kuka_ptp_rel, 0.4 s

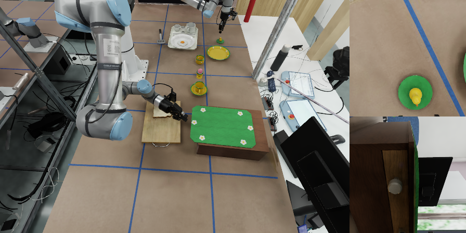R joints 11 -89 108 -139 27 72, 438 -532 137, 83 -56 0, 0 -1 100, 35. L joints -66 -133 -51 -109 -130 -9, 754 465 107, 0 0 -100, -44 -90 0, 46. Camera 400 -1124 1003, -2 57 -82, 100 5 0

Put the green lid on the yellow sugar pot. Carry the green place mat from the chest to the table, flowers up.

R: PTP_REL {A1 3.99, A2 -1.45, A3 -2.21, A4 11.72, A5 -1.40, A6 -9.40}
R: GRIP(35.2)
L: PTP_REL {A1 2.32, A2 -4.36, A3 13.16, A4 -10.56, A5 0.98, A6 -2.74}
L: GRIP(46.3)
